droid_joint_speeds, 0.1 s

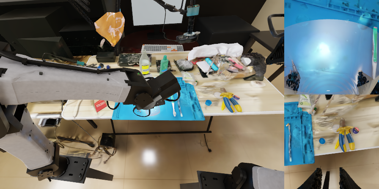R joints -14 78 100 -83 -6 -12, 283 -359 312, 48 -1 -87, -2 -100 0, 23. L joints -61 107 78 -39 -32 -70, 282 -15 105, 62 -2 -79, 20 -97 17, 68. Camera -23 -31 511, 62 10 -78, 10 -99 -5

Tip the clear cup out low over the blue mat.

[0.00, 0.00, 0.00, 0.00, 0.00, 0.00, 0.75, 0.04, 0.11, -0.27, 1.01, -0.48, 0.78, 0.32]
